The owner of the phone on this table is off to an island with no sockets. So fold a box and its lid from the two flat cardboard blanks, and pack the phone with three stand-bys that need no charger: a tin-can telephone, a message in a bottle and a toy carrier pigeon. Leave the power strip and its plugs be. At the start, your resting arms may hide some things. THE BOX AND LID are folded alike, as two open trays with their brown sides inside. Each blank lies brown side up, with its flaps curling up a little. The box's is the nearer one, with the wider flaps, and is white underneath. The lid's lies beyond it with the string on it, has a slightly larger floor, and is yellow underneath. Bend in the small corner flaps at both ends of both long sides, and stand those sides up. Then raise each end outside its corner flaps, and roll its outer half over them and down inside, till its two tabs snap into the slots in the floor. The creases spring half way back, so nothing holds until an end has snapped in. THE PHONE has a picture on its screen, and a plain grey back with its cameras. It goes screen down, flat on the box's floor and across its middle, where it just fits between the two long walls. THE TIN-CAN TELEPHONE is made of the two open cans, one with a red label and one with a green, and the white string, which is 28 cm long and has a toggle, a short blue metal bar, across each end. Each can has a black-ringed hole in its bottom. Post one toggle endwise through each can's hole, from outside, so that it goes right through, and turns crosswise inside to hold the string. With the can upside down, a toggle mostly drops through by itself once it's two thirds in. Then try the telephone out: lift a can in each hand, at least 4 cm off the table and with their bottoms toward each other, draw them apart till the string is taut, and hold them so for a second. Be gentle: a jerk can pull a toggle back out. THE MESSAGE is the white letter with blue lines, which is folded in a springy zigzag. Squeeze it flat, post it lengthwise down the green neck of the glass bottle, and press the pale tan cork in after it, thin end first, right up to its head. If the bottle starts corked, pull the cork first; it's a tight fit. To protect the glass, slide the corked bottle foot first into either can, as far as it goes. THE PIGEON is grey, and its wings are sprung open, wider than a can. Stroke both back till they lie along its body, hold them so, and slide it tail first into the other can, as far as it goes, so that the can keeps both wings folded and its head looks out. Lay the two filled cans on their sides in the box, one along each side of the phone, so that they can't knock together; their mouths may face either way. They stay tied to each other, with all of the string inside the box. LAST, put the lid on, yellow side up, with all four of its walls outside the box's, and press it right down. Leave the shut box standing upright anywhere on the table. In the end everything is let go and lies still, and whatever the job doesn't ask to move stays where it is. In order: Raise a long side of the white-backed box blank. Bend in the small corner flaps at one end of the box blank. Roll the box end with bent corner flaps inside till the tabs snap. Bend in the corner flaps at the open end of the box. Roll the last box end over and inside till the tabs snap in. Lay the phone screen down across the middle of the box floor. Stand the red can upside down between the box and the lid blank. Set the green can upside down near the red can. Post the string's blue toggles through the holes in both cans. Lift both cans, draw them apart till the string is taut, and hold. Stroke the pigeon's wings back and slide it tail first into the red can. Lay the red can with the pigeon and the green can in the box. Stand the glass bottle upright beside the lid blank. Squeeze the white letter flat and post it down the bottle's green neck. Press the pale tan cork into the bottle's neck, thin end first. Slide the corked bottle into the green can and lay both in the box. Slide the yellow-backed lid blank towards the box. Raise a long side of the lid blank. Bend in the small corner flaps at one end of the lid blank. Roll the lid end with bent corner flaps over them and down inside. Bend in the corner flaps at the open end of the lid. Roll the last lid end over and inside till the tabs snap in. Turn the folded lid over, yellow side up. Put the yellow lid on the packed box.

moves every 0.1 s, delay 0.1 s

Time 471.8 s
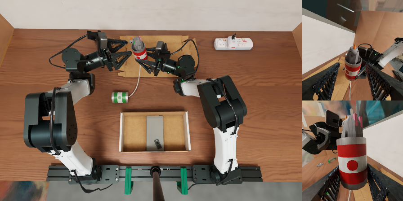C572 R487649350405484528527505596052 L479634346591494542539471412064

R519511485491517492490 L486494493491479499500
R520507484493519491490 L488497495491478499500
R521508485493521490490 L489499496490478499505
R522511486492522490490 L491499496490478499505
R523513486492522489490 L493500496489479498500
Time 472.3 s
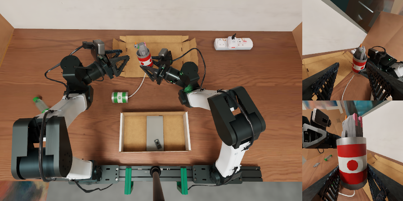C572 R493653343412500547546515587052 L475638344578503562557455431067

R525515487492522489490 L492501496488478498500
R526515487492522489490 L491502496487478497500
R526516486491522489490 L490502495486477497500
R526517485491522489490 L489502495486477496500
R527517485490522489490 L489502495486477496500
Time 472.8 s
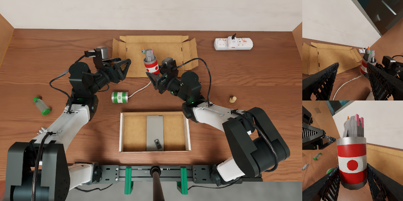C572 R501657337428520566569519570052 L475644341560519577571443459068

R528518485490522489490 L488503495486477495505
R529518485489523489490 L488504495486477495505
R530518485489523490490 L488504495486476495500
R530518484489523490490 L488504495486476495500
R531519484489523490490 L488499496487476494500
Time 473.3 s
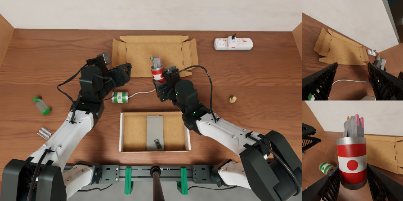C572 R510663329454542578588514545052 L473654337538543582577437498073

R531519483489524490490 L489493498489475494500
R531518484489524491490 L490486501491475494500
R530514485490524491490 L490484502492475494500
R528508488492524492490 L490486502492475493505
R525502490494524493490 L491490502491475493505
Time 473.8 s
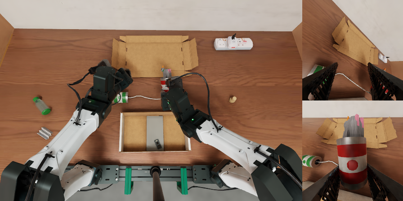C572 R520673319484564575598502519052 L470660333516562577573440533075

R517495497499519497490 L492495501489475494500
R511492502502513500490 L493499501488475494500
R507493504503508501490 L493498501489475494500
R505496503502504500490 L494498501490475494500
R503498502 L495499501490475494500
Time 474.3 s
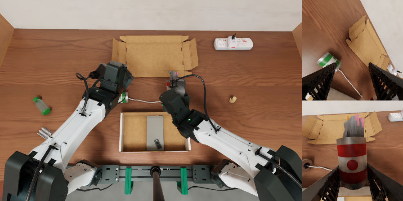C572 R524672318497566575600500504052 L468665329497579561559452565077

R502498501 L496500501490475494500
R502498501 L496501501490475494500
R502498501 L497501500490475494500
R502498501 L498501500490476494500
R502498501 L499502500490476494500
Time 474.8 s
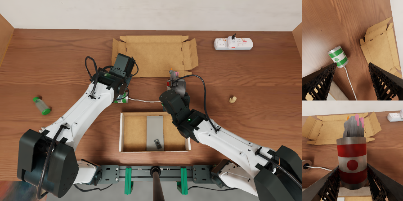C572 R524672318497565576600500504052 L466670325484591539537469587077

R502498501 L499504500489476494500
R501498501 L499506499489476494500
L501510498488476493500
L500513498488476493500
L499508501493481494500
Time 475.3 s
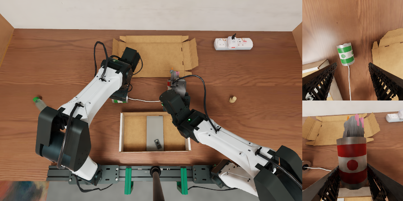C572 R525672319498565576600499503052 L466676322479597514514488598077

L499507502497486495500
L500505503500490496500
L499506504500492497500
L498508503500493497500
L497508502500494497500
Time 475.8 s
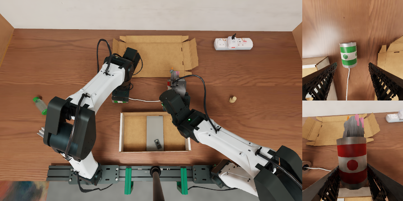C572 R525671319498565576600500503052 L466680322480597509505492600077

L496508500499494498500
L495511497497494499500
L495512496497494499500
L495510497498495498500
L495506497498495498500
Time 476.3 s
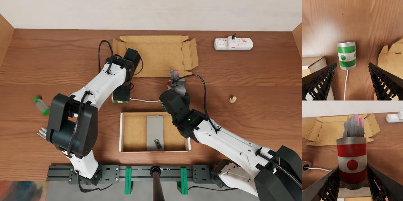C572 R525671319498565576600500503052 L466683323480598509503492600077

L495503497498495498500
L495503497499496499500
L495502497499496499500
L495502497499496499500
L495501498499496499500
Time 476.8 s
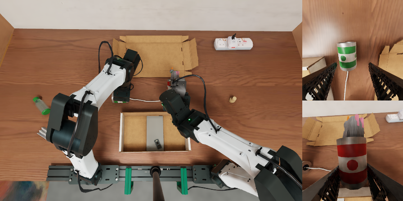C572 R525671319498565576600500503052 L466684323481598508503492600077

L495501498499496499500
L495501498499496499500
L495501498499496499500
L496501498499496499500
L496501498499496499500
L498501498499497499500
L499501498
L499501498
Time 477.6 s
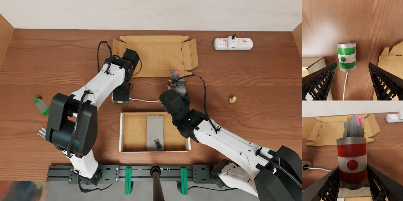C572 R525671319498565576600500503052 L466684323481598508500492600077

L499501499
L499501498
L499501499
L498501499
L498501499
L498501498
L499501498
L499501498
L499501498
L499501499
L499501498
L500504497
L501508495498499500500
L501507495
L502509495497500500500
L503510495
